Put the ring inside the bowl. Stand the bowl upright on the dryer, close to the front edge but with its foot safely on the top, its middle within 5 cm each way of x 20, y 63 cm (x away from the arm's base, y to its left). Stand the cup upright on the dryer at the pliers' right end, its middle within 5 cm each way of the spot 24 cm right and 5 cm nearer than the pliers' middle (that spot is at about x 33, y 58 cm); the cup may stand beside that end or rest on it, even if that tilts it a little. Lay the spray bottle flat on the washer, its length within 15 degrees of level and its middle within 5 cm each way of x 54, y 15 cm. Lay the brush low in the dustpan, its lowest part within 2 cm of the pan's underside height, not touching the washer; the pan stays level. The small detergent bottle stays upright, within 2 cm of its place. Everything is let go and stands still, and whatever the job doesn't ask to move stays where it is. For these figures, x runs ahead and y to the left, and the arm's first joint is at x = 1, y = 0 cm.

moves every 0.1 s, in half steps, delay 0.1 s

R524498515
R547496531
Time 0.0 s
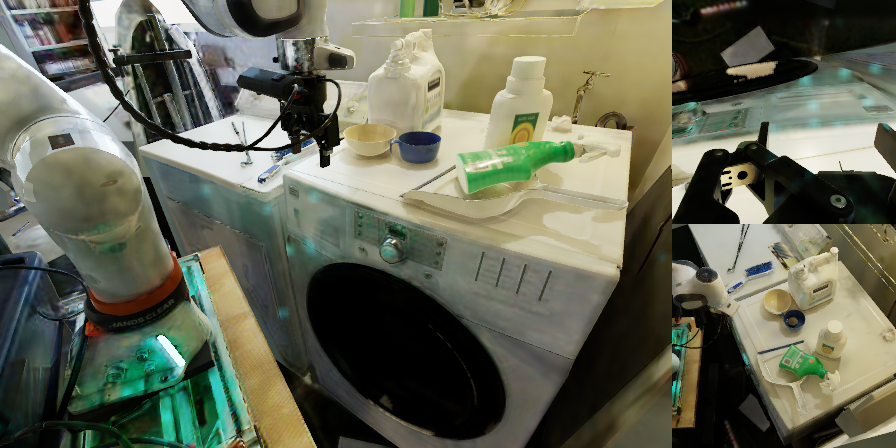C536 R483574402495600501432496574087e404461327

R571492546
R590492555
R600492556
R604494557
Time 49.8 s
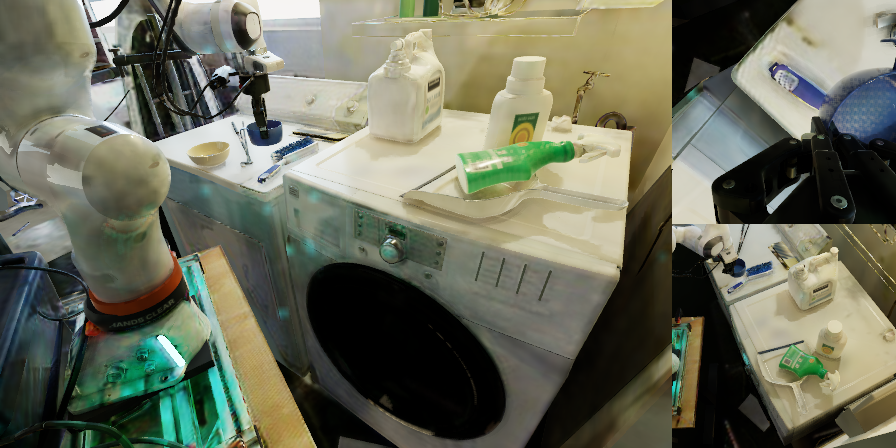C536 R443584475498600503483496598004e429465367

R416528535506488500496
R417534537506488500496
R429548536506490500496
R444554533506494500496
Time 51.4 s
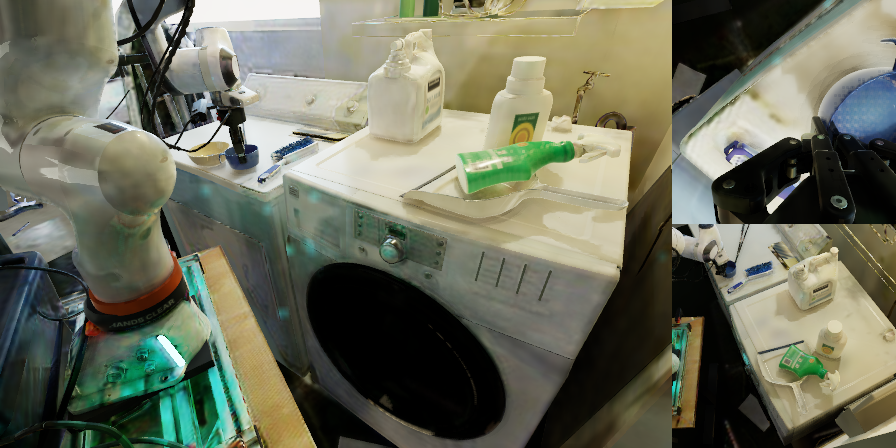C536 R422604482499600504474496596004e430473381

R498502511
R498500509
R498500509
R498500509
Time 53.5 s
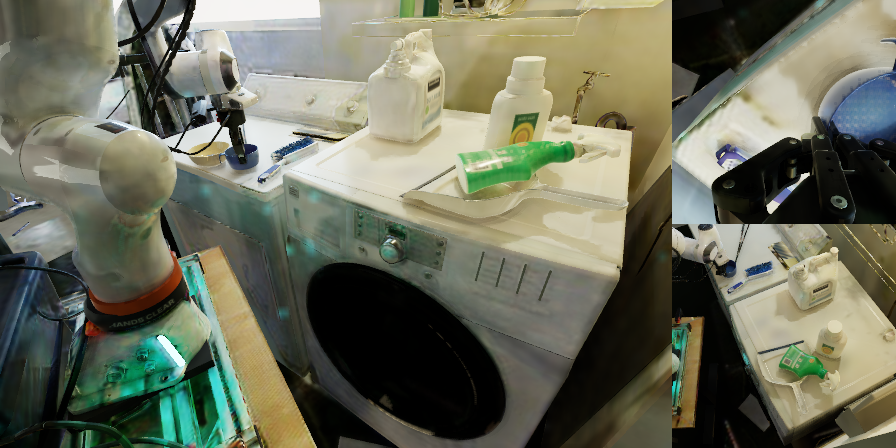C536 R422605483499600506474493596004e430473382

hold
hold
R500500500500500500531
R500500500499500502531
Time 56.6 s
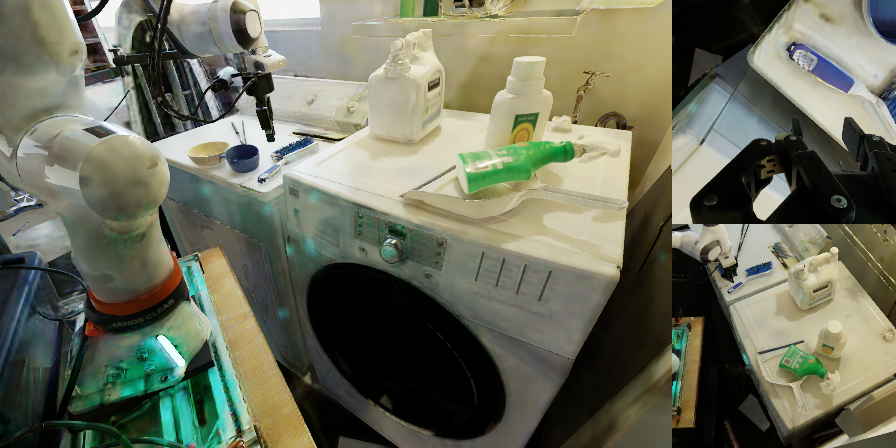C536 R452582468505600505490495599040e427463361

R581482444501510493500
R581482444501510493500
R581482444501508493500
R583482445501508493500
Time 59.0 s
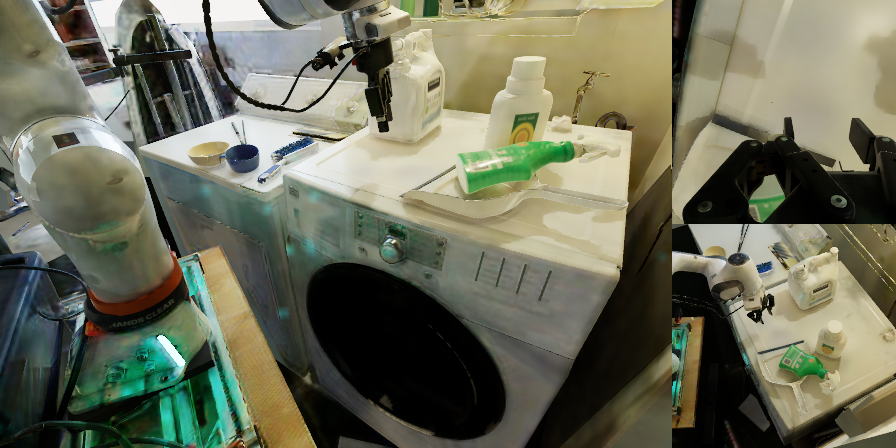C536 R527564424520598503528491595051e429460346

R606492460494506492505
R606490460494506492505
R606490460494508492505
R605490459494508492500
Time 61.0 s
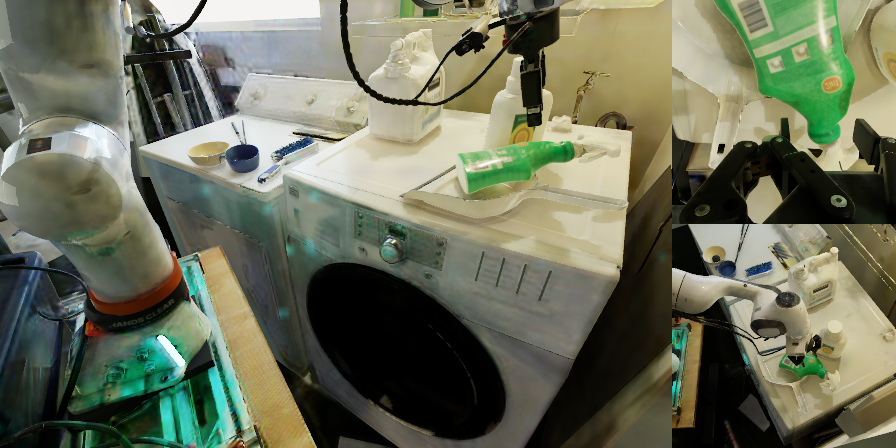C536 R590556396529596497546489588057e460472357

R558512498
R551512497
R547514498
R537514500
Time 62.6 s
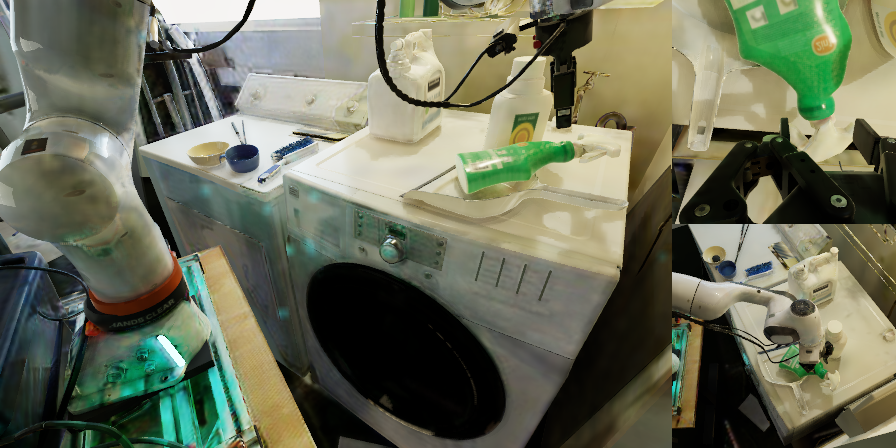C536 R601558395529596496545490589057e469479359

hold
hold
R497496500
R496498499
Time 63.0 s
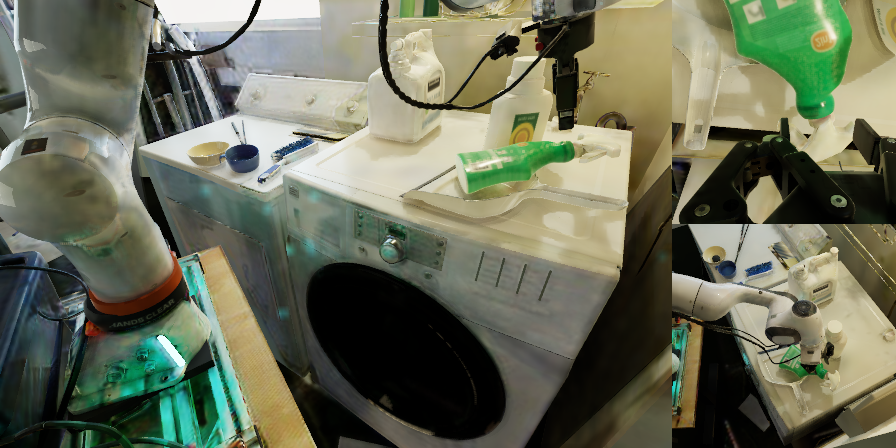C536 R603558395529596496544490589057e470480360

R496500499
R496500499
R496500499
R496500499
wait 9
R506526502500502500500
R514552505
R524576505
R537594506
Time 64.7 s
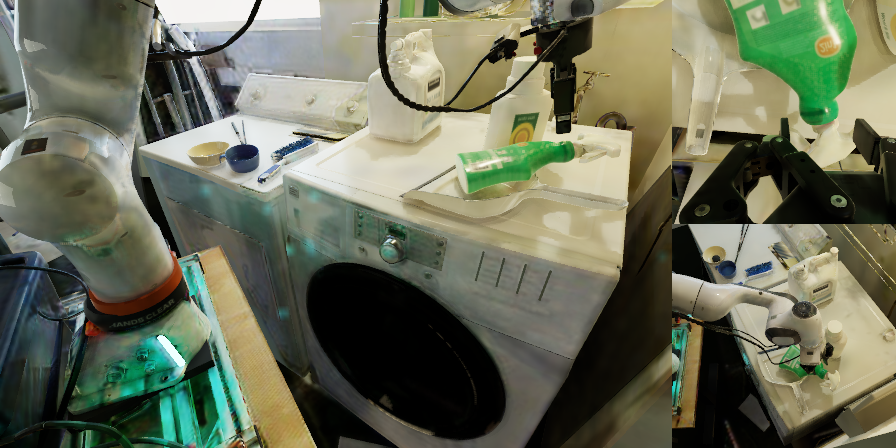C536 R602561394528596496545491589057e470480360

R544592504
R546584503
R540558503
R536538505
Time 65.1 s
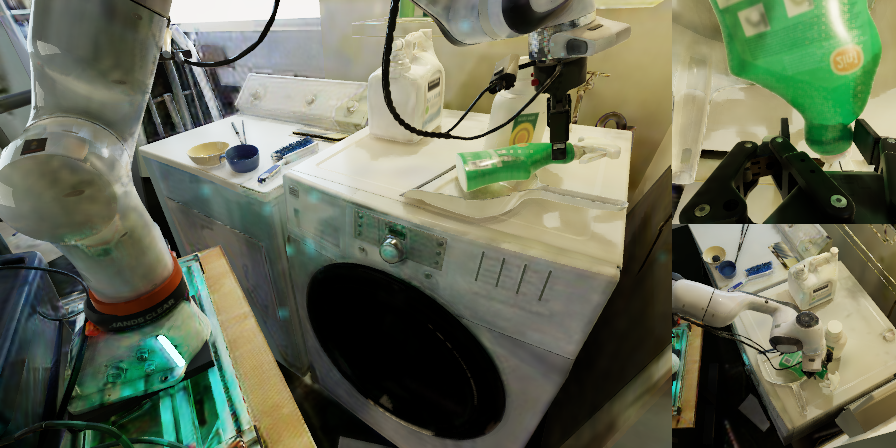C536 R604573394527596495545492589057e474484362

R532520506
R530510508502502494500
R527504508
R527504508
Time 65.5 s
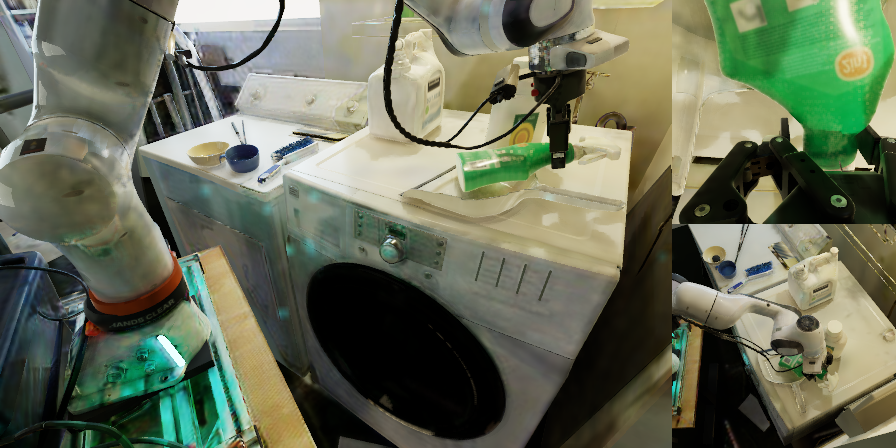C536 R604576394526596495545492589057e476486362

R527504508502502494460
R527504508502502494460
R526506507501502496460
R522506506500502497460
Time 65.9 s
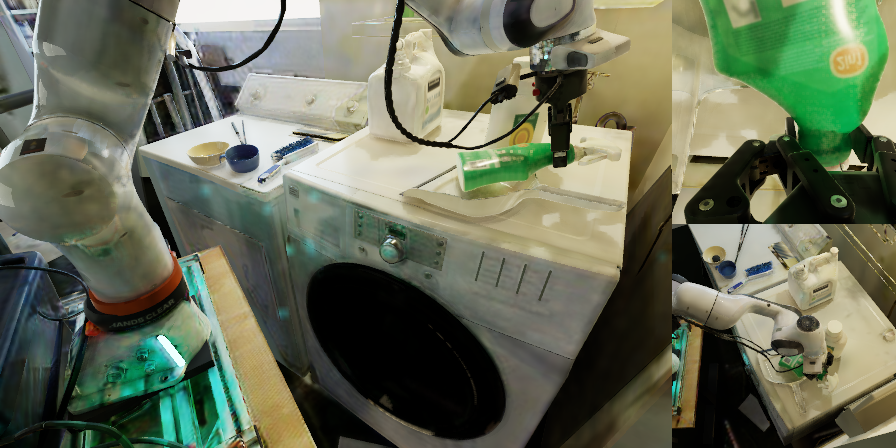C536 R606576394527596496545491589048e476486362

R517506505500502497460
R512506505501502498460
R505506504
R500504503
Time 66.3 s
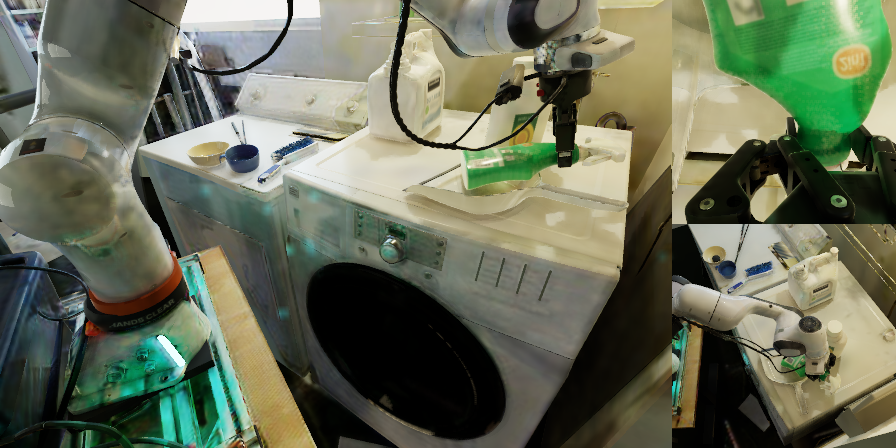C536 R608577394528596496545491589047e477488362

R499504502
R497502503
R477464502495498488490
R457426500491494474490
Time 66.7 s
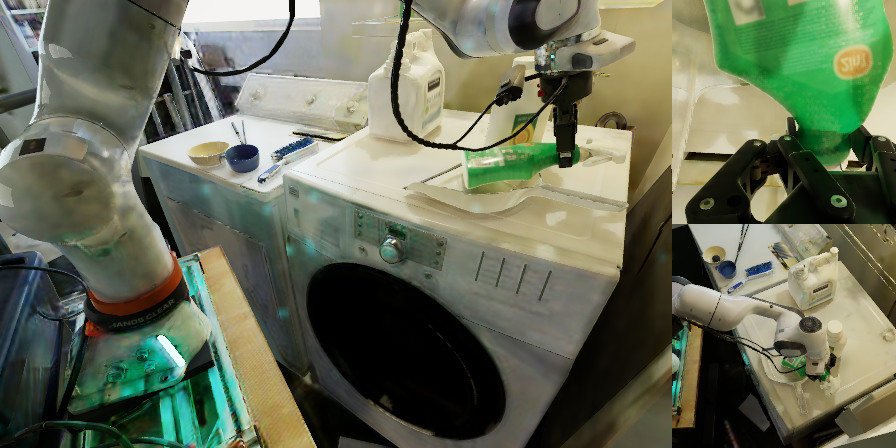C536 R609577395529596496546490588047e477488363

R435406496488492471490
R409394492486492474490
R390392486487492481490
R381396484489492482490
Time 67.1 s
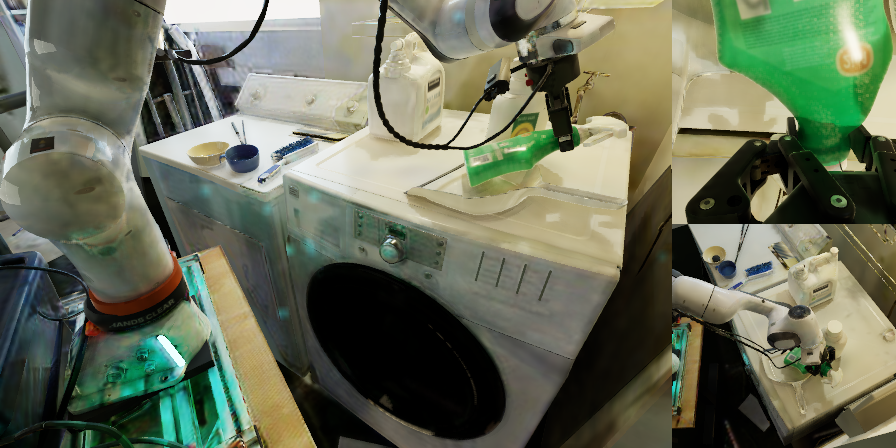C536 R607568398543590493541487590046e470481363

R376406484491494486490
R374412486492496491490
R373418487495496493490
R377418488497496495490
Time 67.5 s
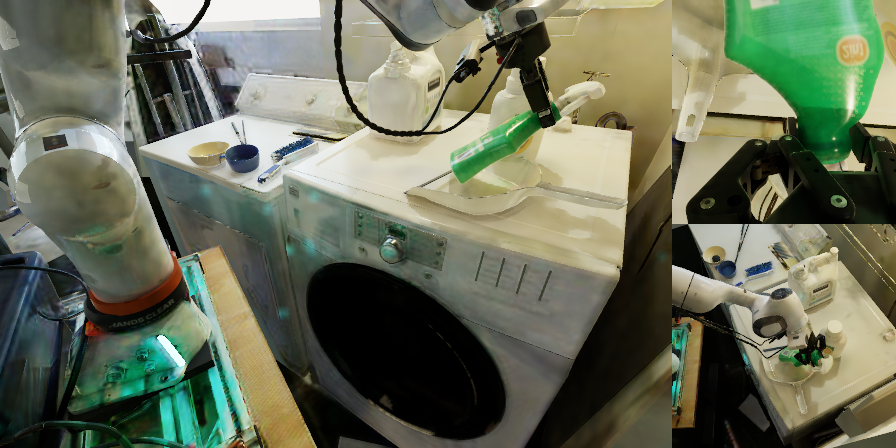C536 R596557400550586490539488591046e458472360

R376422487
R376424487
R372430489496492502490
R371434493497486503490
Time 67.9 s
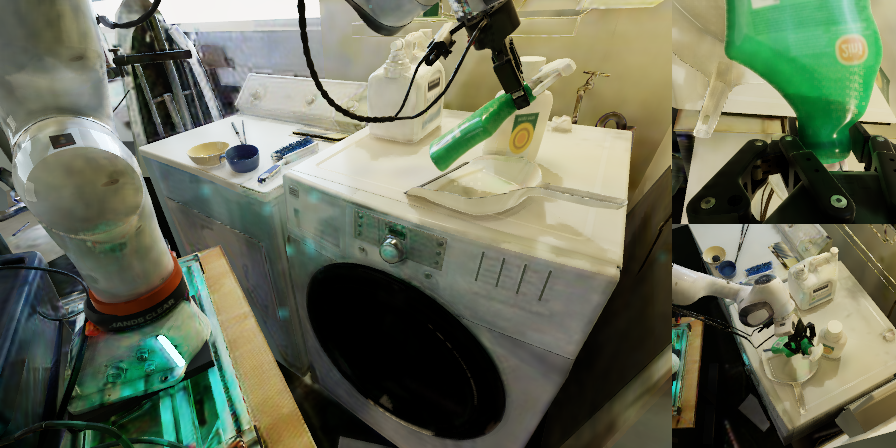C536 R584548403552585492537486592045e448466354

R370440500497480503490
R370444500497476503490
R368454502496474505490
R367462500496474505490
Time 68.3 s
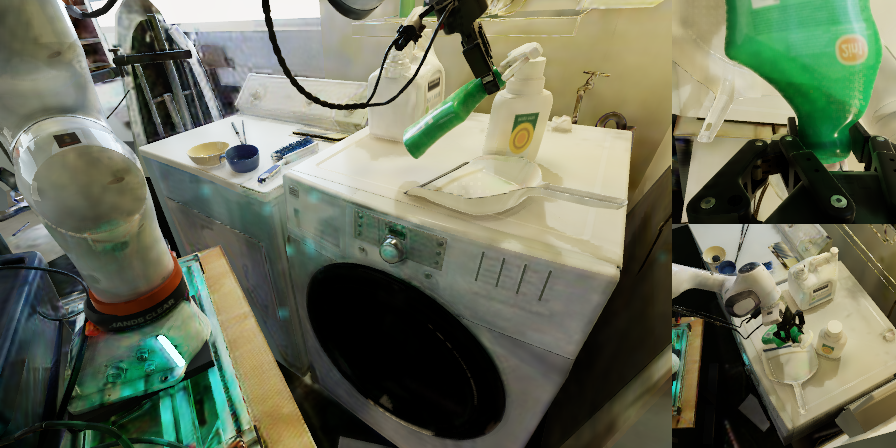C536 R570542408552585498531484594045e438462348

R365474499496476505490
R367482498496476505490
R367488498496478505490
R368490496496478502490
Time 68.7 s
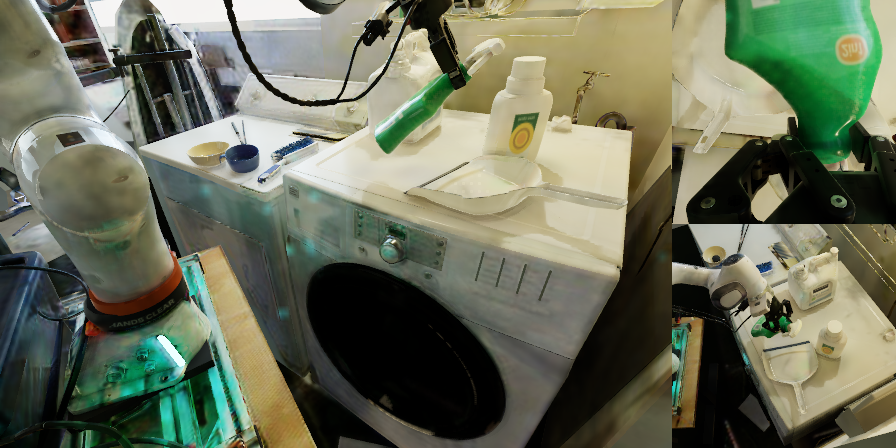C536 R556541412551586503523483596045e430460341

R369490497496478502490
R371490499499478502490
R374490499499478502490
R374490499500478500490
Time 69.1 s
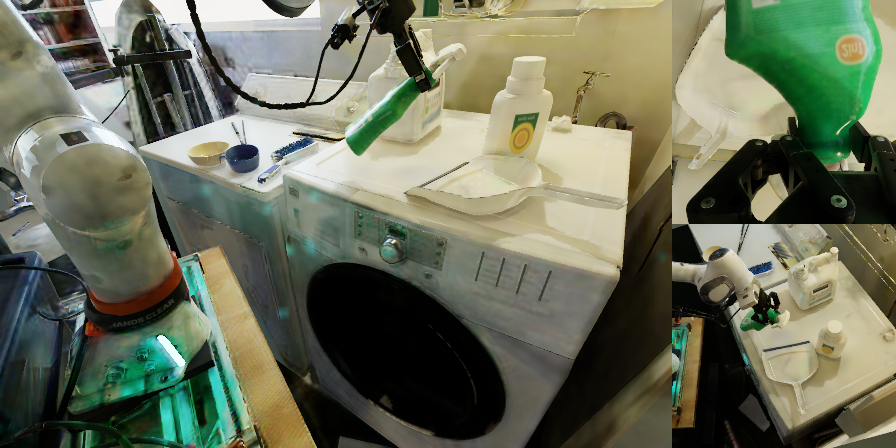C536 R541542417549587508515483597045e422459336

R375492500500480500490
R377492501502480501490
R377494501502480501490
R378494502503482503490
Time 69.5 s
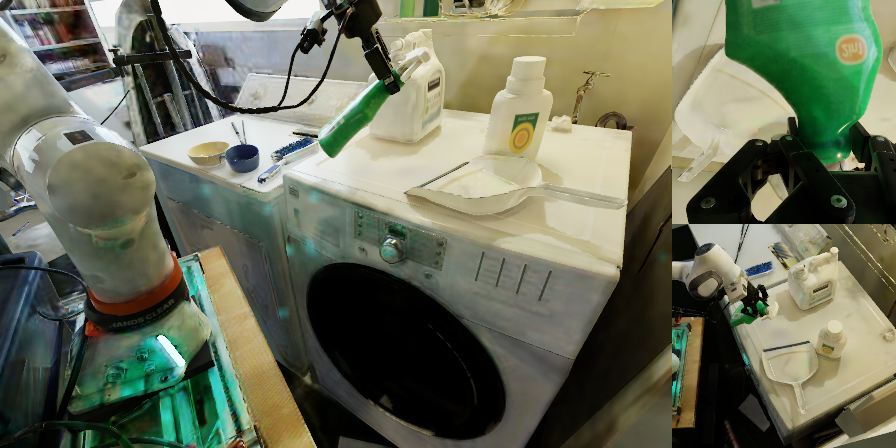C536 R526543421548587512507483598045e416460330

R378494502502482501490
R380494501502482501490
R380494501503482500490
R381496499504482501490
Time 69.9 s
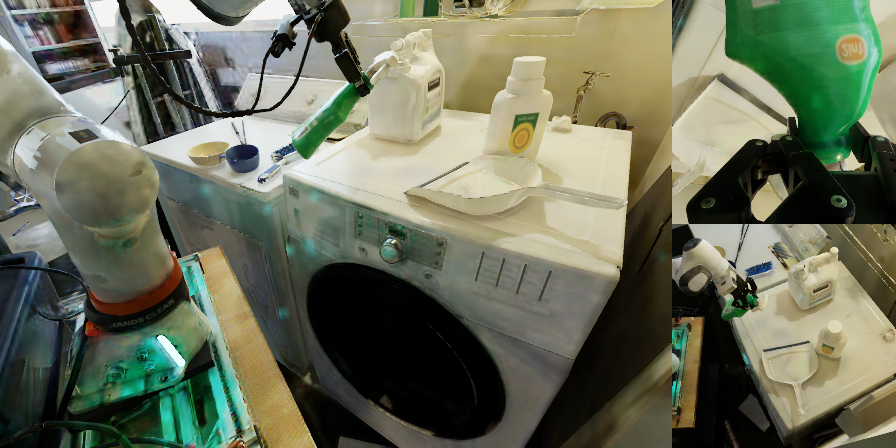C536 R512545426545588517499481598045e411461324

R385498501504482501490
R388500503504482501490
R435506507502484501490
R481510510502488501490
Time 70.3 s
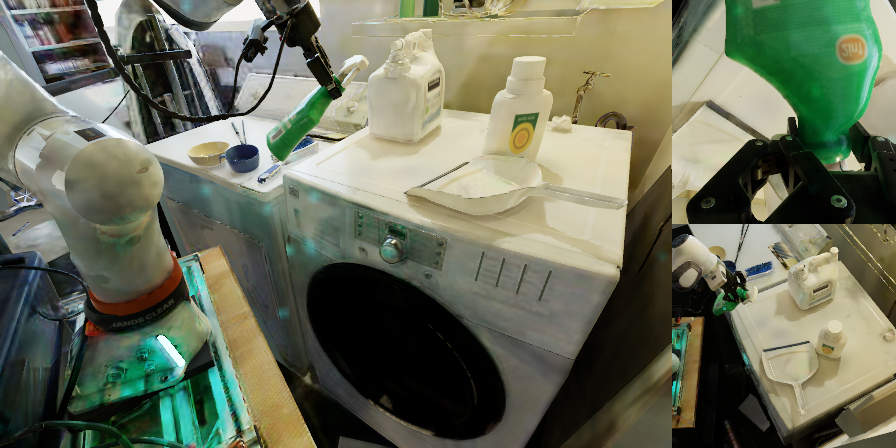C536 R497546430542588522491480598045e408462319

R527514508502494501490
R555516511
R572518512
R580514514497494500490
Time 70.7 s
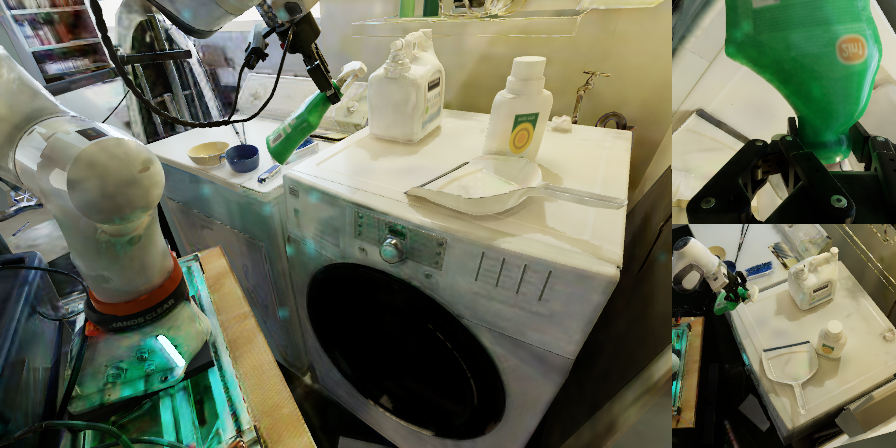C536 R499549432541588524490478597045e410461321

R586516517495492503490
R589520520493492508490
R589524522494492510490
R590528525494492510490
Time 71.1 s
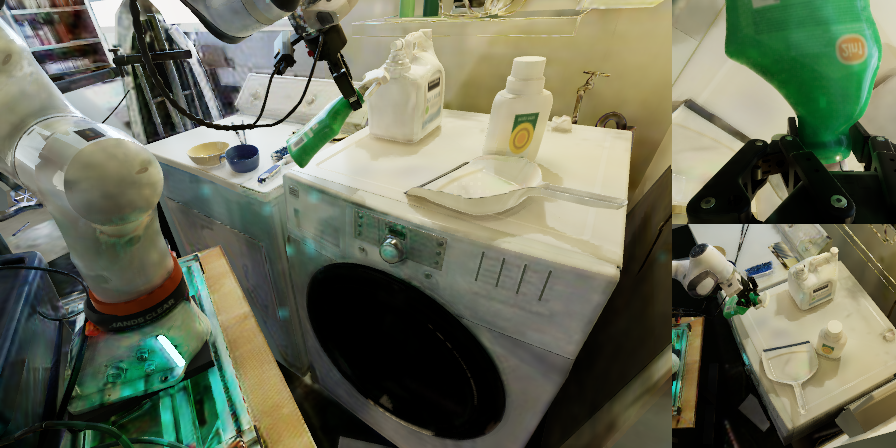C536 R511554434538589523492478597045e418459331

R584534528494492513490
R580540530492492515490
R574546530491490519490
R568550528490490523490
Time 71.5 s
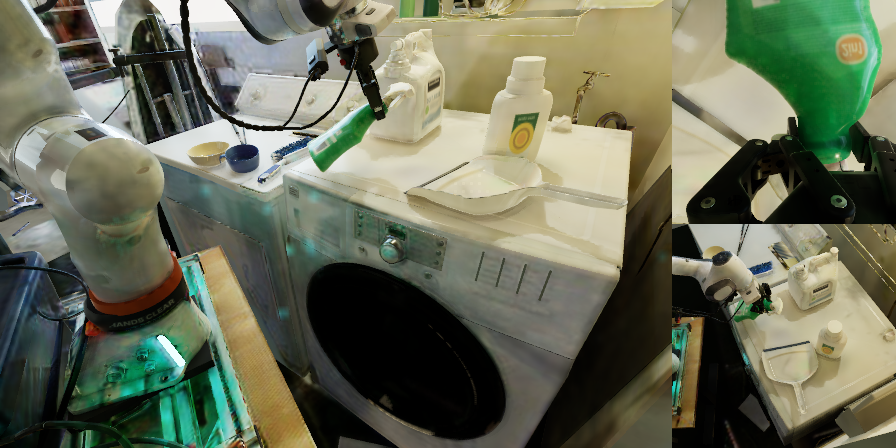C536 R524562437531592522494479598045e429460343

R561556524488490529490
R554560520485490532490
R544564520485490535490
R537568516487490533490
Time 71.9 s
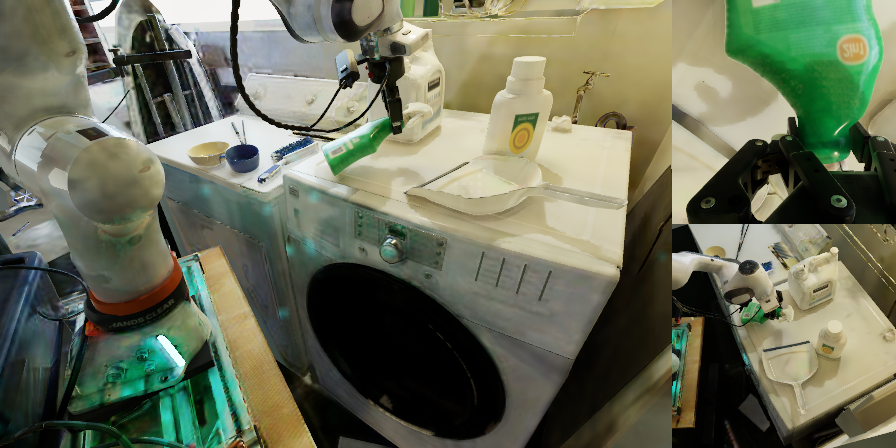C536 R533572440518597518496482598045e439464356

R526552512490490526490
R517548507492490525490
R507538504492490525490
R500530503493492523490
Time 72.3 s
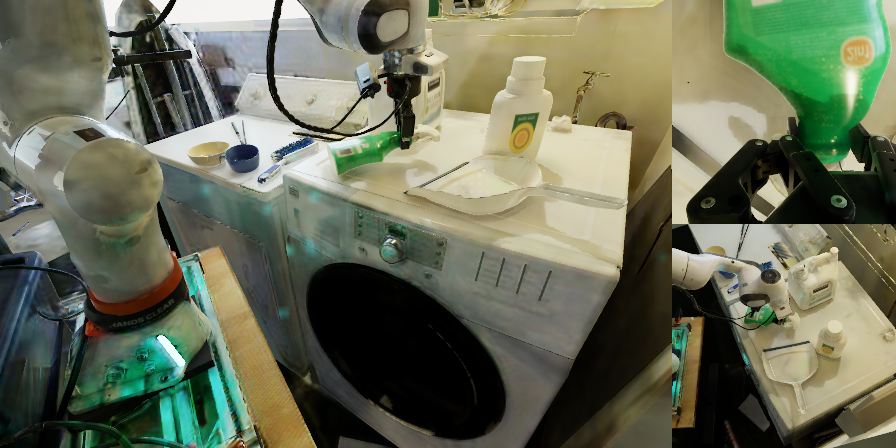C536 R538583442505599514498486599045e448470367

R499524502494492522490
R494516500495492517490
R492510501497490516490
R490506499497490516490
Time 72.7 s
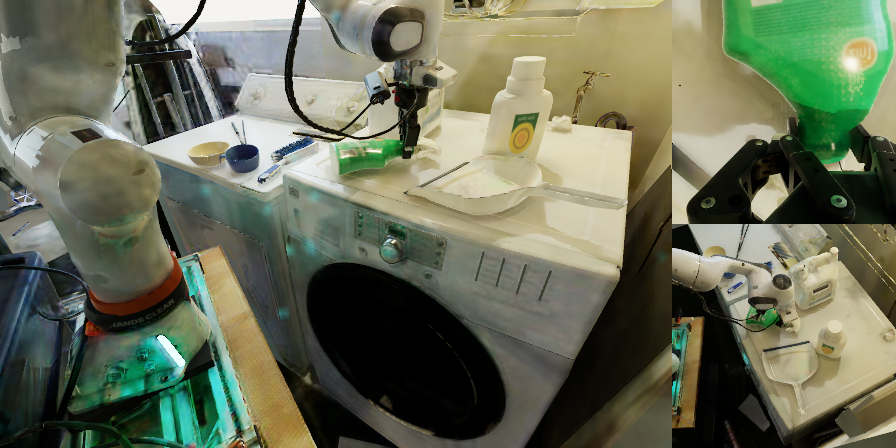C536 R539589443496599511499489599045e453474372

R490504499498490514490
R489504498498492514490
R489504498498492514490
R487504497497492513490
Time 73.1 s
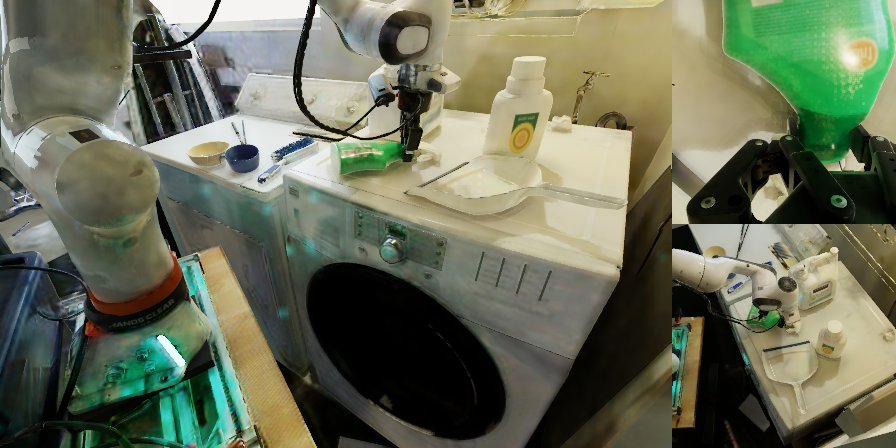C536 R540591443492599510499490599045e455476374

R486504495498492511490
R484504494498492509490
R483504493498492509490
R483504493498492509490
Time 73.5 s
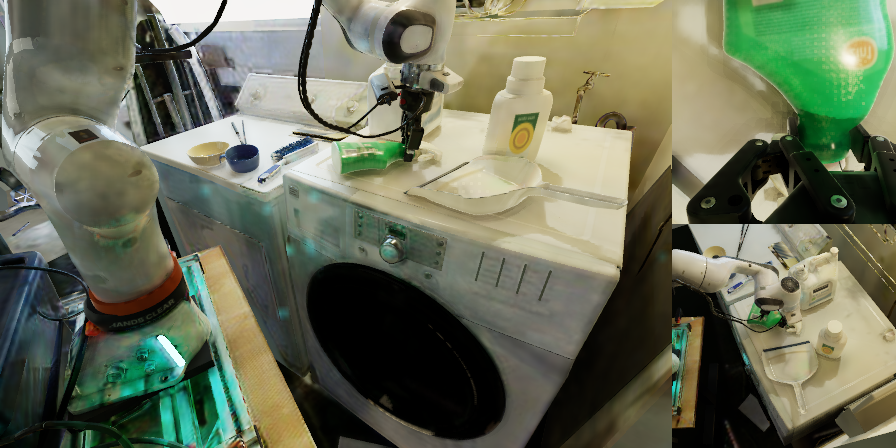C536 R540591444490599510500490599045e456477374

R483504493499492507490
R483502493499492507490
R483502493499492507490
R483502493499492507490
R483502493499492507490
R483502493499494507490
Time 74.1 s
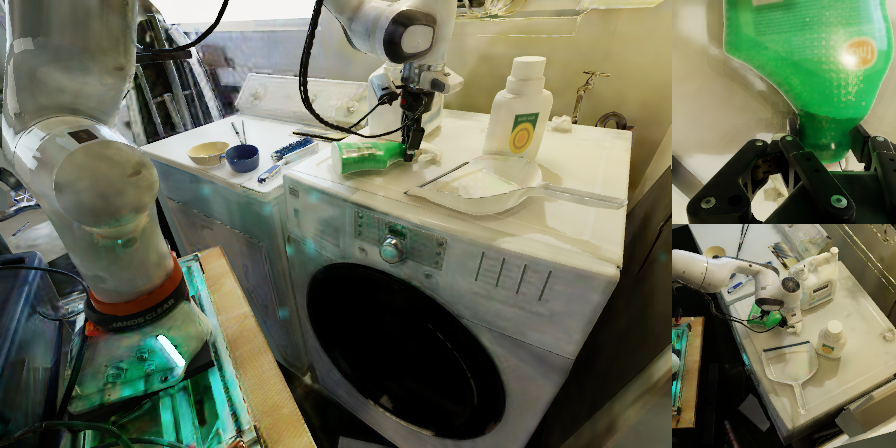C536 R540591444490599510498490599045e456477374

R484502491498496506490
R488504492
R490504494
R494504495
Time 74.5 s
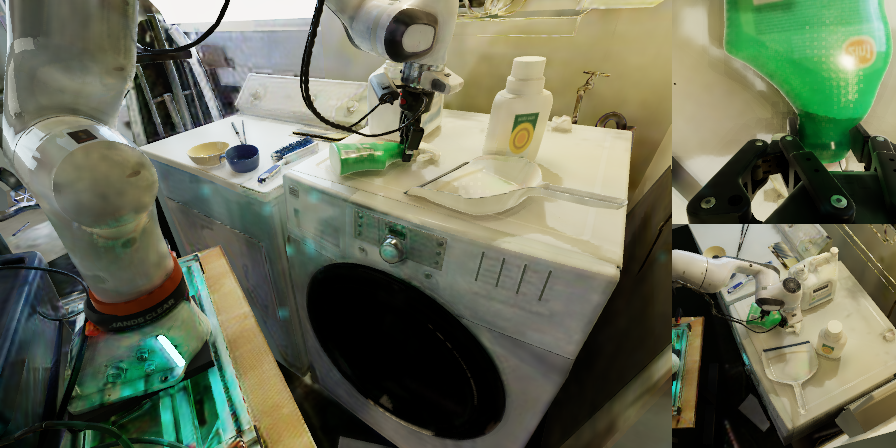C536 R539591443487599509496490599045e457477374

R494504495
R495504496
R495502496
R495502496500500500517
R497502495500500500517
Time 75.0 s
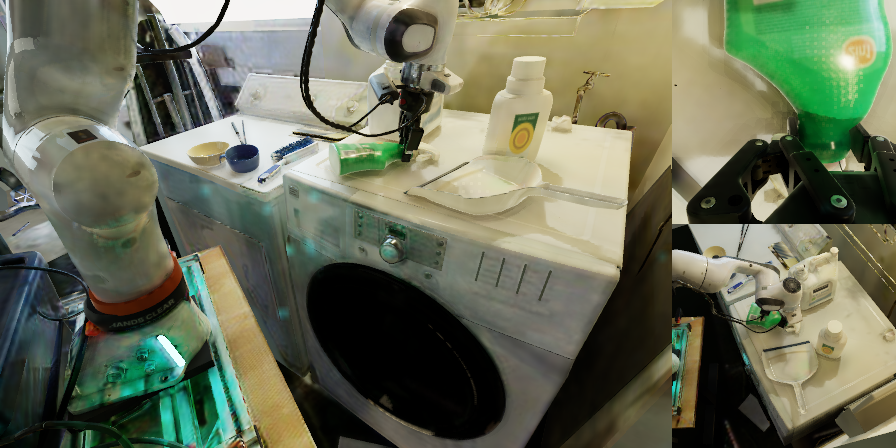C536 R539591443487599509496490599045e457478374

R497502495500500500517
R500500497500500500511
R504492498
R506486500
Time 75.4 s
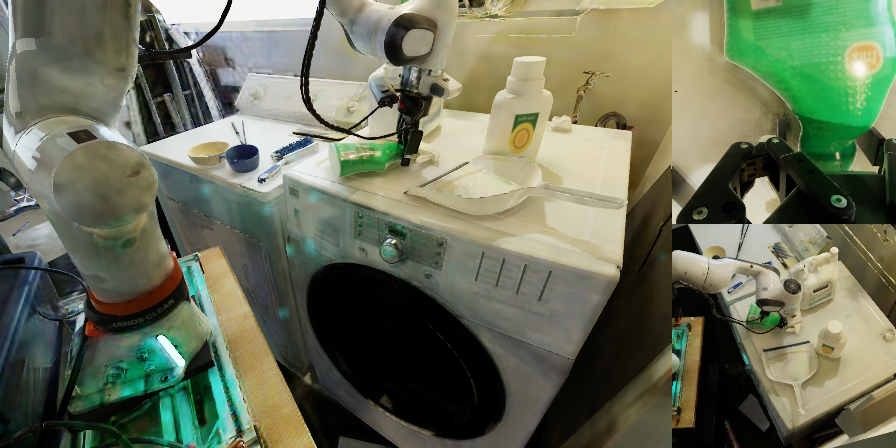C536 R538593443485599508496491600062e457478375

R504486501
R504486501
R503486503
R502490501
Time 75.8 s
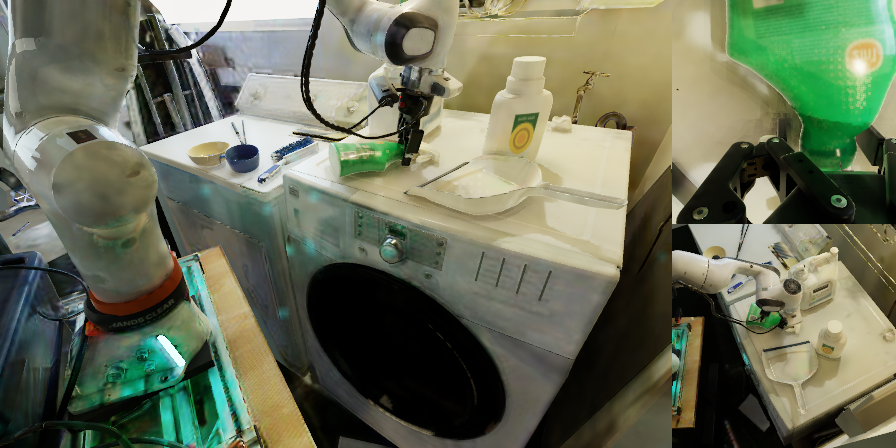C536 R538592442485599508496491599062e457478375

R500496500
hold
R498476499
R498448499
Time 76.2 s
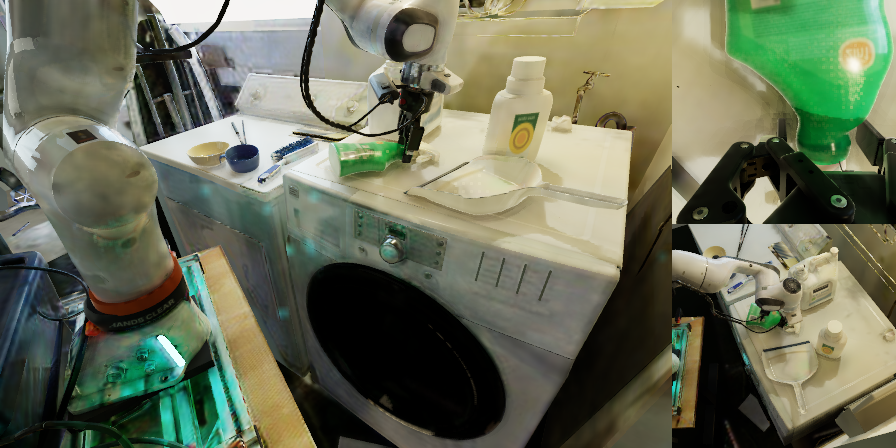C536 R538591443486599509496490599062e456477374

R498420499
R497402495
R493396496
R488398495493502499500
